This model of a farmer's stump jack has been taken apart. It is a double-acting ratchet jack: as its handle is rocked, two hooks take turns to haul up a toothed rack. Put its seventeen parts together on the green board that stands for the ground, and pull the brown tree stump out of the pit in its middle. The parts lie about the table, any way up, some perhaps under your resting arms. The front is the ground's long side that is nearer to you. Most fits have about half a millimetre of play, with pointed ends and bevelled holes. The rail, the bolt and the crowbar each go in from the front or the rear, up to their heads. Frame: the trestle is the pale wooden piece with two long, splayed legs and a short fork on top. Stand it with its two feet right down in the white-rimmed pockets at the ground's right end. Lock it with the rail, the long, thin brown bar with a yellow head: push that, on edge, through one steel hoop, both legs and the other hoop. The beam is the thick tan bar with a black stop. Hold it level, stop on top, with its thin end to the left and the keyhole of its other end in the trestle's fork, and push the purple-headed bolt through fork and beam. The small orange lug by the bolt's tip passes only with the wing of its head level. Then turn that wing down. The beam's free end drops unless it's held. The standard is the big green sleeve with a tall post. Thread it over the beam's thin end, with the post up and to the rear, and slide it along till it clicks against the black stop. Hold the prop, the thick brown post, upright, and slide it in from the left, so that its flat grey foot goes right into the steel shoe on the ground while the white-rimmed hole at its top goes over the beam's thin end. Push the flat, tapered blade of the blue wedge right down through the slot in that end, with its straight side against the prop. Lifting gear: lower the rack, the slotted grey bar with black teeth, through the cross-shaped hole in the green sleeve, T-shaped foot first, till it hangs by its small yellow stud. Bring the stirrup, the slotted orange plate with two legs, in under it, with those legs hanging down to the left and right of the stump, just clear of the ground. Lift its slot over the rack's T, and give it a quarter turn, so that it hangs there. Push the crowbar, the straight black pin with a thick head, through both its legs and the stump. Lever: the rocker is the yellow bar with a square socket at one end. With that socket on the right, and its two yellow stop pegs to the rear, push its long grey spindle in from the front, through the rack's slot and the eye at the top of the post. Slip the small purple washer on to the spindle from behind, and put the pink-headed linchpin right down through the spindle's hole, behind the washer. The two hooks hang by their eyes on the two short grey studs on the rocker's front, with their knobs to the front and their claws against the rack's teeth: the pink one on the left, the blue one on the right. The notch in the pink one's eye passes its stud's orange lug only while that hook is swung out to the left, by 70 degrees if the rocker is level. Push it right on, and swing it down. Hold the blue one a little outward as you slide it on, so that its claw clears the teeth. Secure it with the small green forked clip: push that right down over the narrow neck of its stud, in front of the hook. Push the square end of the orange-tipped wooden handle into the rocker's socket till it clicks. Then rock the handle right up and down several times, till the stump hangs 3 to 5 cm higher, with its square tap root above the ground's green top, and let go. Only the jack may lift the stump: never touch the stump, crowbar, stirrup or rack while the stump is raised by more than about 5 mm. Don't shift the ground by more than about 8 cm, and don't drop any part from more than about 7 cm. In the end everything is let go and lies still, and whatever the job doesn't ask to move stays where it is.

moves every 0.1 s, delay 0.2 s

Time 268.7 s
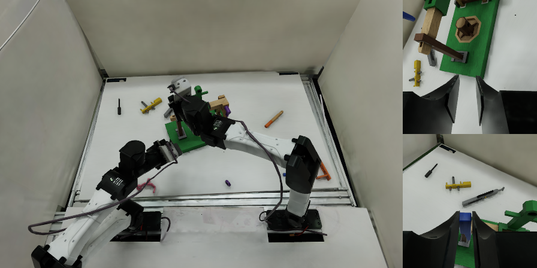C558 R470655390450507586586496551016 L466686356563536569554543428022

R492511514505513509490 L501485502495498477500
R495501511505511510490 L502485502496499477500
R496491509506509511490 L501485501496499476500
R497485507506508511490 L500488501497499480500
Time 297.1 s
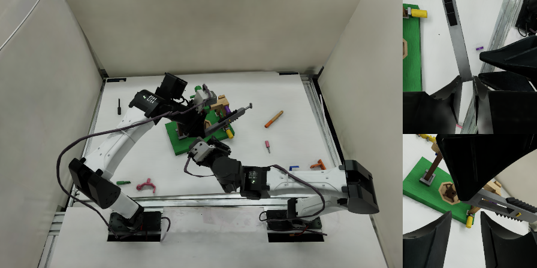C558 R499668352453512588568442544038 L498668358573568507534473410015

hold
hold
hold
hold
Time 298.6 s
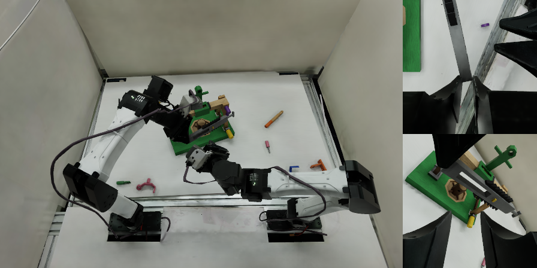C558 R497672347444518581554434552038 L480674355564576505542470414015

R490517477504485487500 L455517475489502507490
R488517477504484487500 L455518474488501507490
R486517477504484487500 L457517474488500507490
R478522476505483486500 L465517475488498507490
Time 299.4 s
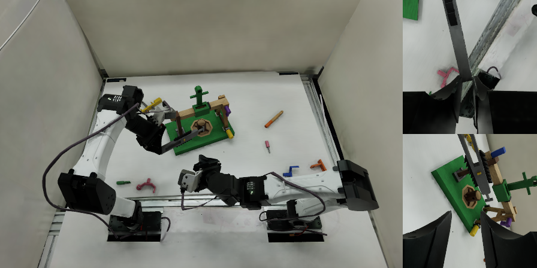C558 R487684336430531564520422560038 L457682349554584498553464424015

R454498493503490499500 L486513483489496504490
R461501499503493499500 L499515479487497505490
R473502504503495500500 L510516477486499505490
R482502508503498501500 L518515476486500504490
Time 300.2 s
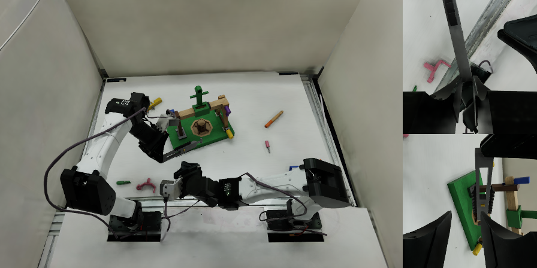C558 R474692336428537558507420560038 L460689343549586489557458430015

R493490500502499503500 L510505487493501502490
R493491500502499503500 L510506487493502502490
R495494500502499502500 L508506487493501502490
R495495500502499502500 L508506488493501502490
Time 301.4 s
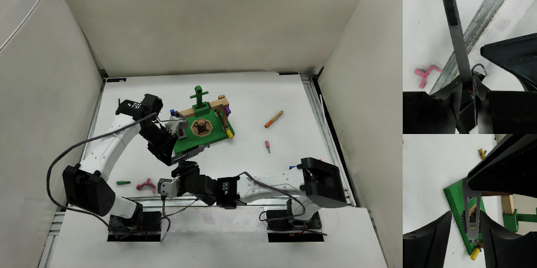C558 R472689336426534558509419559038 L466689341549586486556457429015

L498504492495500502490
L498502492496500501490
L499500495
L500499497
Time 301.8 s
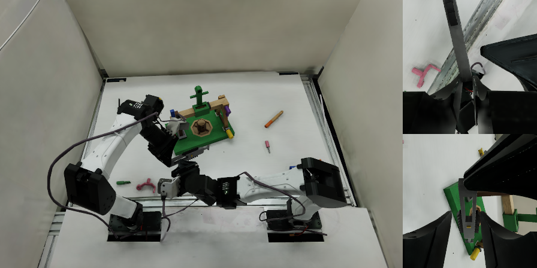C558 R472689336426534558509419559038 L465690340547586483557455431015

hold
hold
hold
hold
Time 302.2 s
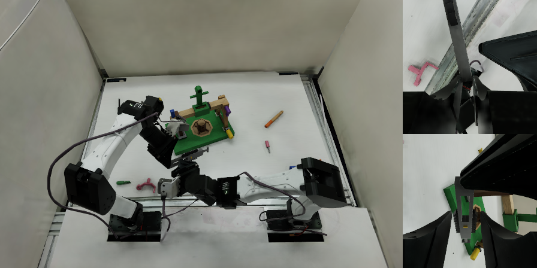C558 R472689336426534558509419559038 L465690339547586482557454432015

R499500499500499500528
R498499498500499501528
R496502504499499501521
R495505509
R495506509
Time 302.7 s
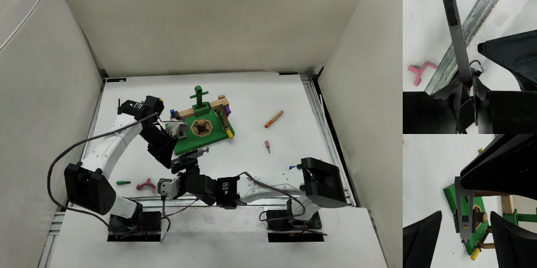C558 R472689336426534558509419559065 L465690339547586482557454432015

R494508510
R493508508
R493508507500499500500
R494508507
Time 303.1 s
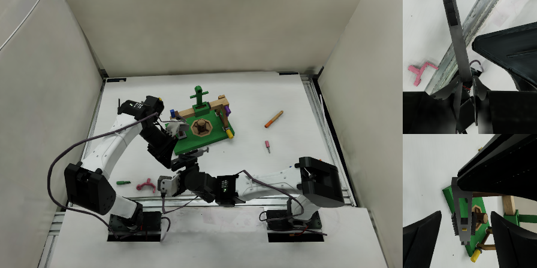C558 R471691339426534558510420559065 L465690339547586482557454432015

R494506506
R494505506
R494505507499499500500
R494505506
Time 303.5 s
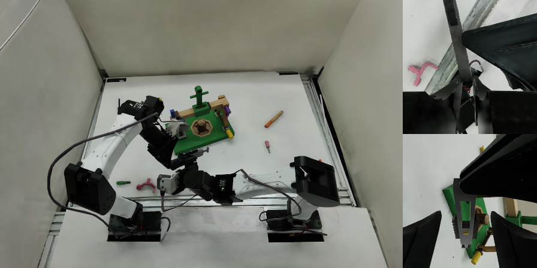C558 R471693341427534559509420559065 L465690339547586482557454432015

R495503504
R495501502
R496500501
R496499501
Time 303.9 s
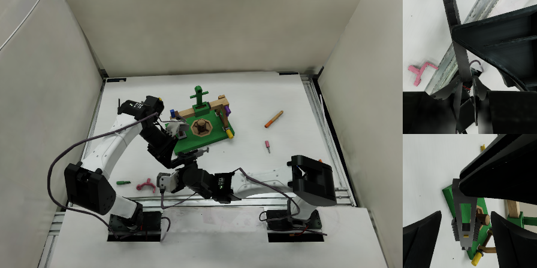C558 R470694343427535559509420559065 L465690339547586482557454432015

R496499501
R496499501
R496499500
R497500500
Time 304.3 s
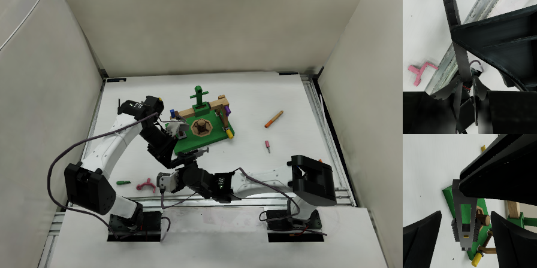C558 R470694343427535558509420560065 L465690339547586482557454432015

hold
hold
hold
hold
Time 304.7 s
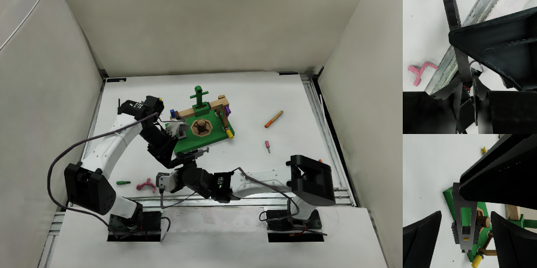C558 R469694343426535557509420560065 L465690339547586482557454432015

hold
R500500500500500500460
R500500500500500500460
R500500500500500500460
R500500500500500500473
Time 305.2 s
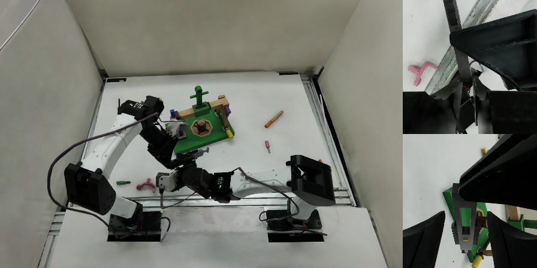C558 R469694343426535557509420560028 L465690339547586482557454432015

R500501500500500500477
R500501500500500500477
R500501500500500500477
hold
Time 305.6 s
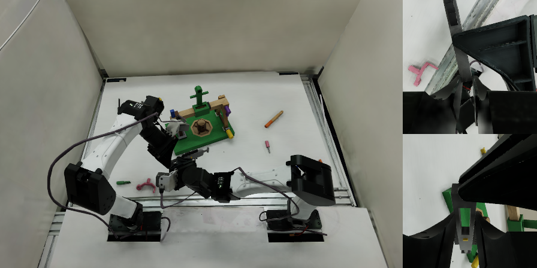C558 R469694343426535558509420560024 L465690339547586482557454432015

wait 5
R500500500 L500500500500500500522
L500500500500500500522
L499500497499501500521
R501497500 L496501495498501502500
R501494501 L492495497498501503500
R501494501 L489488499498501504500
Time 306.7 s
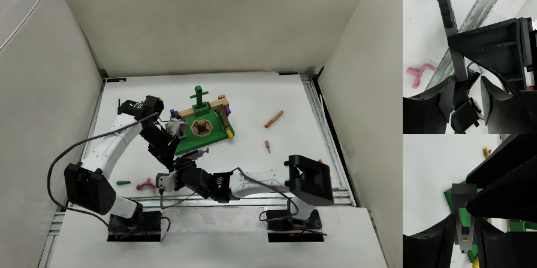C558 R469695343426536557507420560024 L466690339549585481556453432036

R501494501 L489480512502499502500
R501495501 L490478522505497501500
R501495501 L490485521504496501500
R501495501 L490494516508495499500
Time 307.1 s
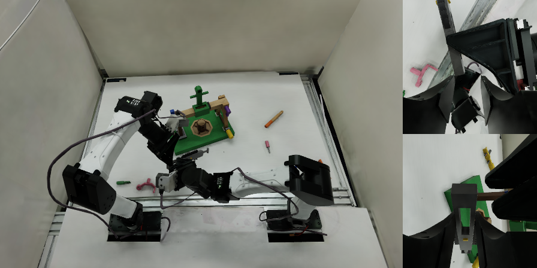C558 R469695343426536557507420560024 L466683342551585486556455430036

R501495501 L490501510511493498500
R501495501 L489503510516490496500
R501495500 L490502512520488494500
R501495501 L492502515521487493500
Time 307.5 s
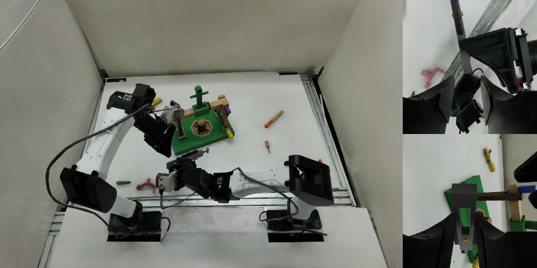C558 R469695343426536557507420560024 L465680347555583499558460429036

R501495500 L493503520521487492500
R501496500 L493505522520487492500
R501498501 L493504523520487491500
L493504522520487491500
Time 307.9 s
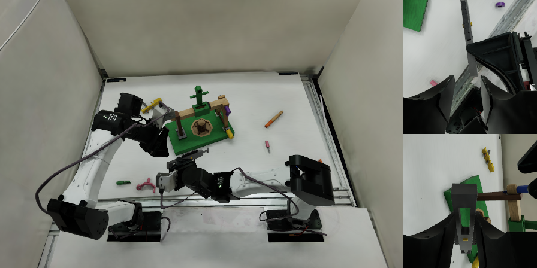C558 R469694343426535557508420560024 L463678348562575522562470428036

L494502521521488491500
L494502521520488492500
L494501522520489492500
L493499524519489492500
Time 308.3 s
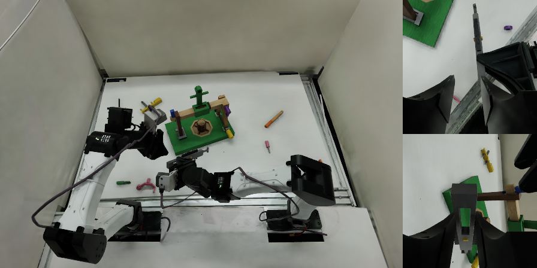C558 R469694343426535557509420560024 L462678350566562542566478428036

L493499525519489492500
L493497525521489491500
L493495524522489491500
L491495525524489490500
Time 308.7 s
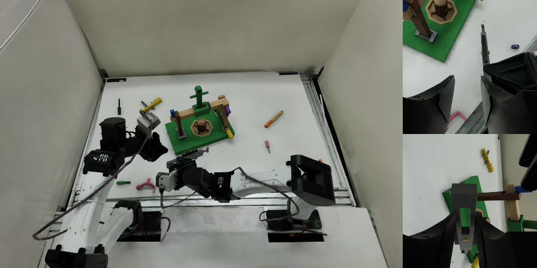C558 R469694343426535557509420560024 L461677353568547557570486430036

L490494526524489490500
L489498523524489490500
L489499520523490491500
R500502499499501500490 L490503517519491493500
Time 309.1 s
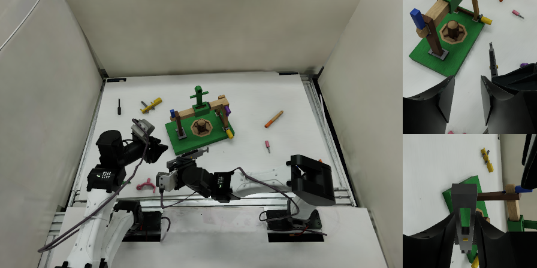C558 R469694343426535557509420560024 L460678356567527569573493432036

R501504499498501500490 L489505516514491494500
R506496506496504503490 L490503514509492496500
R511488514493507506490 L490501513506493497500
R516477523492510510490 L491500511504493499500
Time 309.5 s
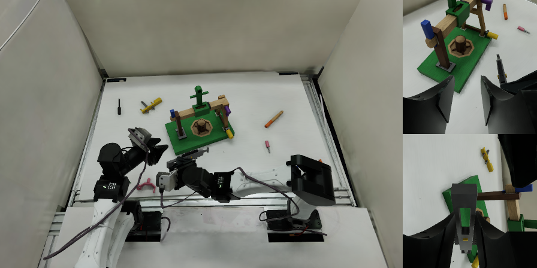C558 R469694343426535558510421560024 L460680357567512574574498433036

R519467527491511513490 L491502510502493499500
R515465524492510513490 L491506510500493500500
R512464522492509514490 L491508510500493500500
R511467521492508514490 L491508509499493500500
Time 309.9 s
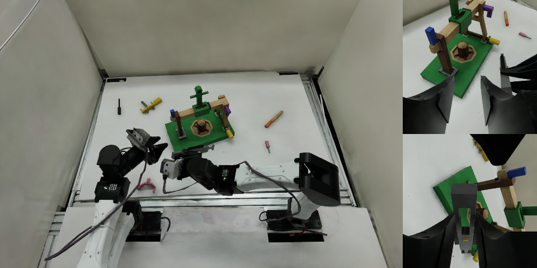C558 R476687353431532565525426563024 L460678358567509574574500433036

R511472520492507513490 L492506508499494500500
R513471521492507513490 L494502506499496500500
R512468521492506514490 L497501504
R509468519493505514490 L499501502
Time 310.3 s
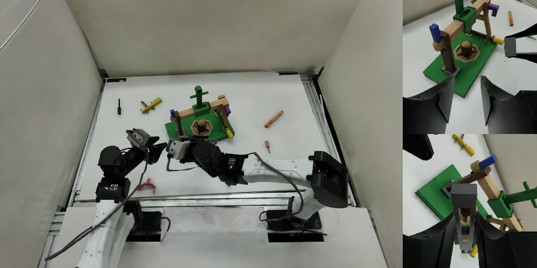C558 R481678362435526571542434562024 L458679360563508577577499437036

R509466520493505516490
R509466521493505516490
R508469519493505515490
R509467521494505516490
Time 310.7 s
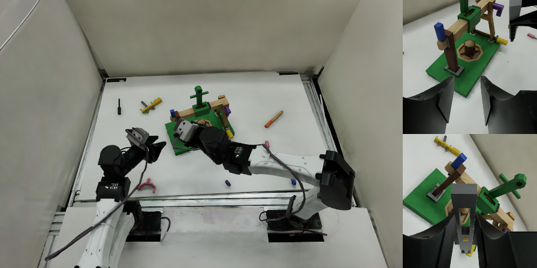C558 R486668370440521577557444560024 L457680360562509578578499438036

R508466521494505517490
R507468519494504516490
R507466521495505517490
R506467522495505518490
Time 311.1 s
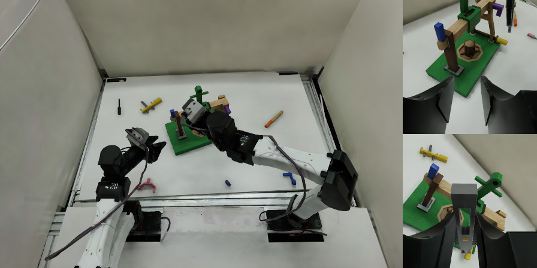C558 R492658380445516582570455555024 L457680360562509578578499438036

R504472520496504517490
R503473524496505518490
R500476527496505518490
R497481525496504516490
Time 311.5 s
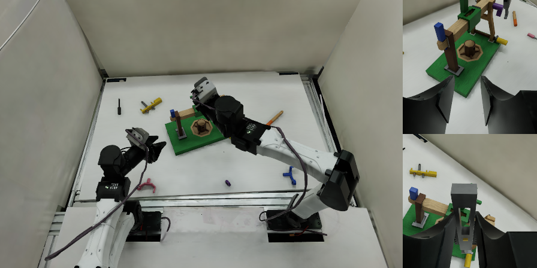C558 R498647387452508587582469548024 L457680360562509578578499438036

R494484530496505517490
R491489533496505518490
R489494527497503514490
R487497527498504514490
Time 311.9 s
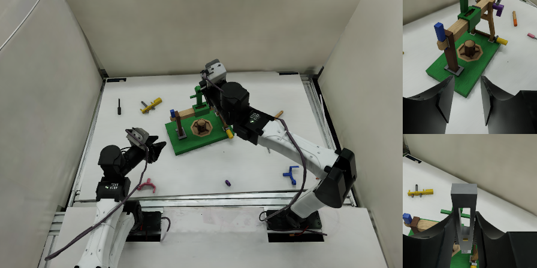C558 R500638396458502591590484541024 L457680360562509578578499438036

R485498526499504514490
R484495521501503512490
R481500517501501511490
R480505511501500508490
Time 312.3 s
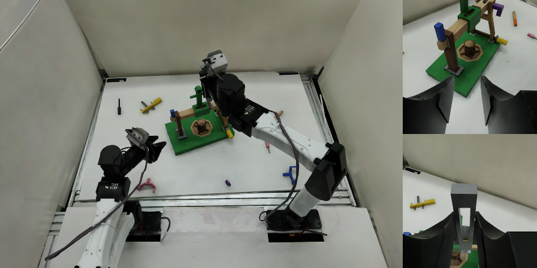C558 R499638403464500593593494536024 L457680360562509578578499438036

R478505508501499507490
R480504507501498506490
R484505505501498505490
R486505502501497504490
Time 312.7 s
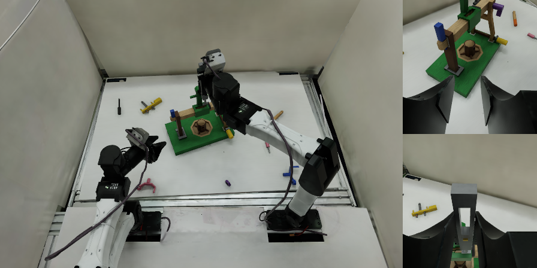C558 R497641406466499594594498534024 L457680360562509578578499438036

R487506501501497503490
R487512501500497502490
R487517501499497501490
R487520501498497500490
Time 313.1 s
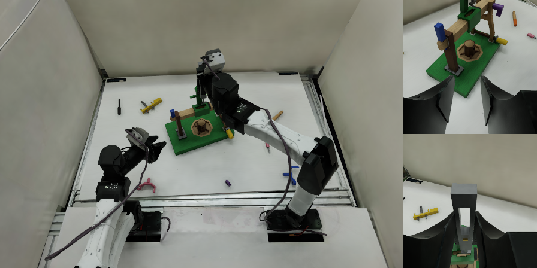C558 R497639407467496594594500533024 L457680360562509578578499438036

R487520500498497500490
R488517500498497500490
R488516500498497500490
R487515500498497500490
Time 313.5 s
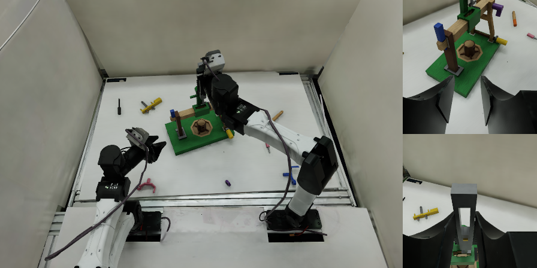C558 R497641407467496594594500533024 L458680360562509578578499437036

R488514500498497500490
R487514500498497500490
R488514500499497500490
R489512500
R492508498
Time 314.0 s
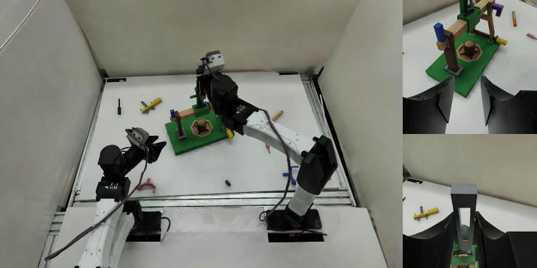C558 R496642407467497594594500534024 L458680360562509578578499437036

R495500498
R498495498
R499495499
R500496499
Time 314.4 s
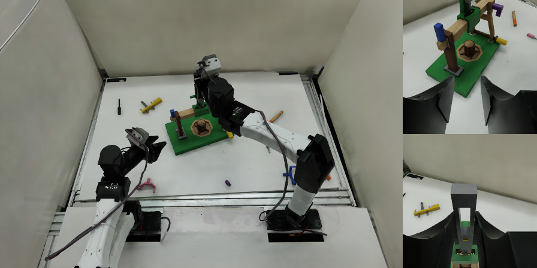C558 R494646407465498594594500535024 L458680360562509578578499437036

R500497499
R501497499
R501498499
R501498499
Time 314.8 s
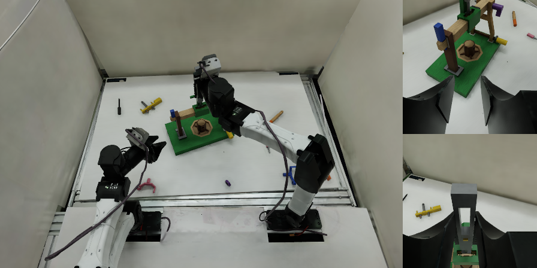C558 R494645407465498594594500535024 L458680360562509578578499437036

R501498499
R501498499
R501498499
R501498499
R501498499
R501498499
R501498499
R502498499499501500490
R503499499
R503499499
R502499499
R502498499
R502498499
R502498499
R502496500
R502496500
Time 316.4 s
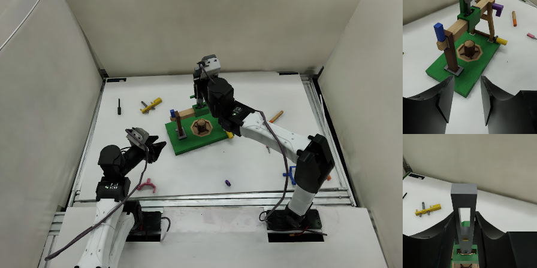C558 R494646407465499594594500535024 L458680360562509578578499437036

R502495500
R502494500
R502494500
R501495500
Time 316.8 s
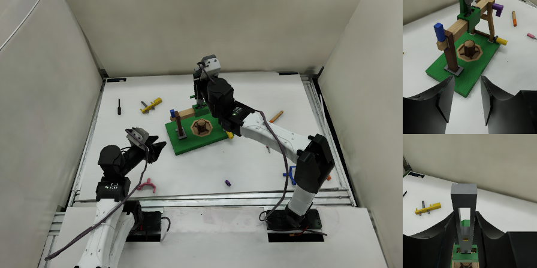C558 R494646407465500594594500535024 L458680360562509578578499437036

R501497501
R500498501
R500498501
R500498501
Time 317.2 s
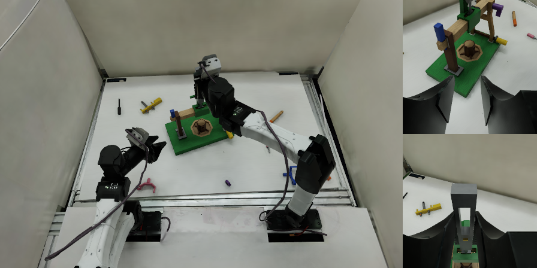C558 R494645407465499594594500535024 L458680360562509578578499437036

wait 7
R500502501
R501503501
R501505501
R501508501
R501510501
R501513502
R502516502500500500490
R502519502
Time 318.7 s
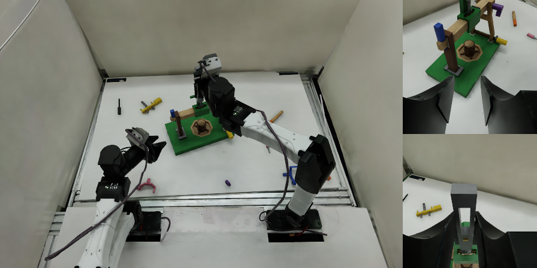C558 R494644407465498594594501535024 L458680360562509578578499437036

R503519502
R503517502
R503517502
R502518502
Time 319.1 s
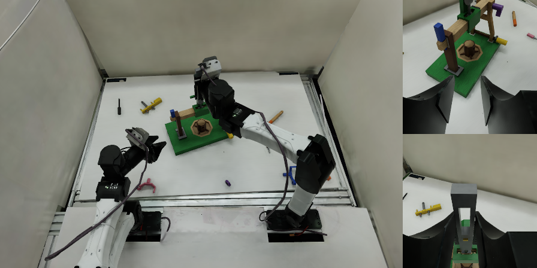C558 R494647407465498594594501535024 L458680360562509578578499437036

R502516502
R502513501
R502511501
R502511501
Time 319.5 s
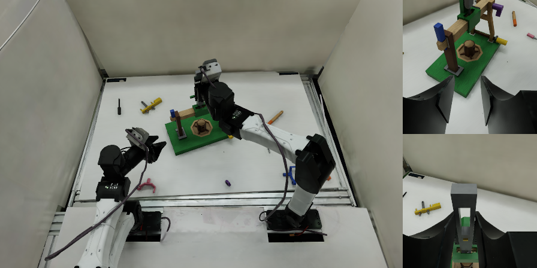C558 R494649407465498594594501535024 L458680360562509578578499437036

R502511501
R502511501
R502510501
R501505501
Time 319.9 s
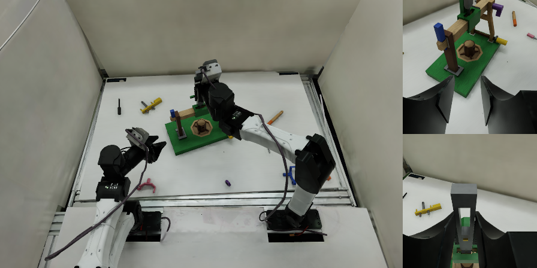C558 R494651407465498594594501535024 L458680360562509578578499437036

hold
hold
hold
hold
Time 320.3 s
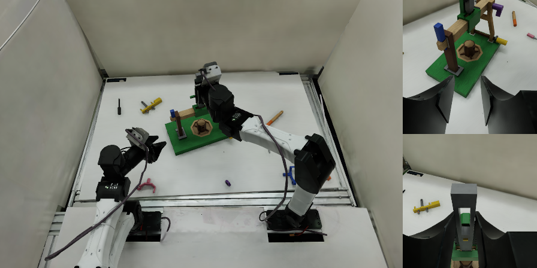C558 R495652407465498594594501535024 L458680360562509578578499437036

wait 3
R499502499
R500503499
R500503499
R500503499
hold
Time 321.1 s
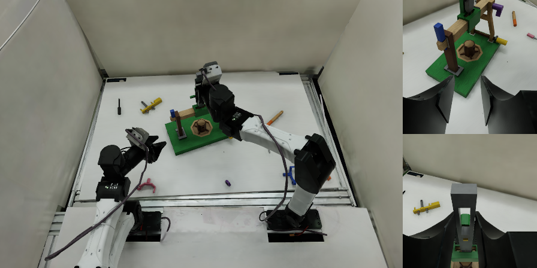C558 R495652407465498594594501535024 L458680360562509578578499437036

hold
hold
R499501499
R499502499501500501490
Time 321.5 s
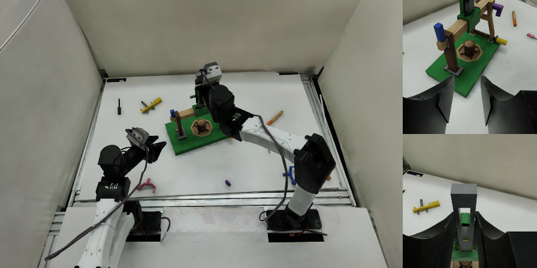C558 R495653407465498594594501535024 L458680360562509578578499437036

R498503499
R498504498
R498504499
R498504499
